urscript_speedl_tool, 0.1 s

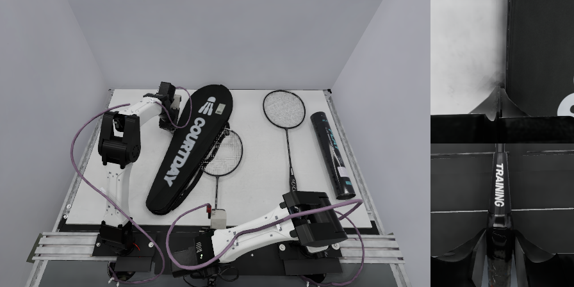R -14 815 134, 1 91 40, 100 -1 -2, 26. L -202 834 653, 8 92 38, 98 -1 -18, 0. Camera 854, -1 82 57, 100 1 0

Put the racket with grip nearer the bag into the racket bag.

speedl(in_tool([0.038, -0.083, 0.018, -0.04, 0.00, 0.09]), a=5) # right
rq_move(255) # right
speedl(in_tool([0.000, 0.000, 0.000, 0.00, 0.00, 0.00]), a=5) # left
rq_move(255) # left
